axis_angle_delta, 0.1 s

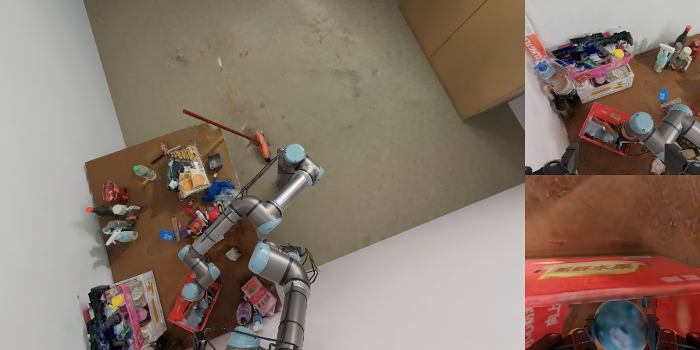R 469 505 845, -5 24 -97, -92 36 14, 55. L 370 529 1496, 46 0 -89, 1 -100 0, 87. Camera 162 122 2456, 1 -19 -98, -100 -5 0

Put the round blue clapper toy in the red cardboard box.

right position: -0.3 0.1 -2.5; rotation: -0.76 0.49 0.44 0.6; gripper: 1.5
left gripper: 8.8
